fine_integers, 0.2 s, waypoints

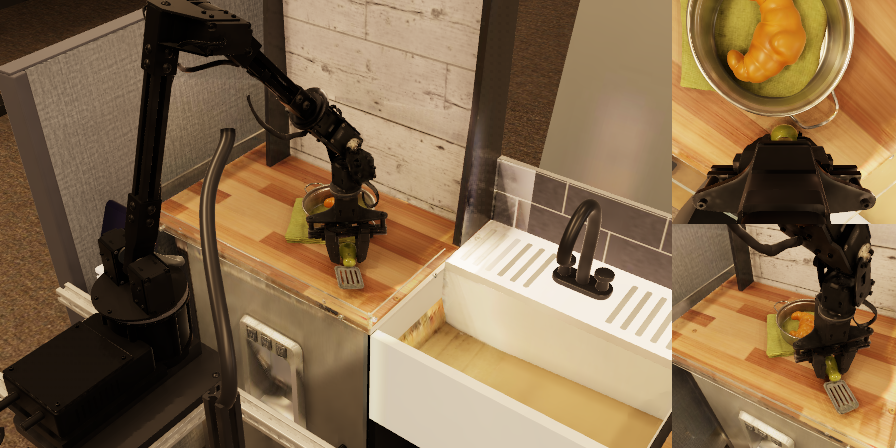R 275 -63 22, 2 -1 -100, 65 -76 2, 21. Camera -404 -591 673, 64 51 -58, 62 -78 -1
27525,-6273,2159,29270,10865,256,2082

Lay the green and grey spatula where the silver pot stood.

27433,-6417,1362,29251,10958,236,3548
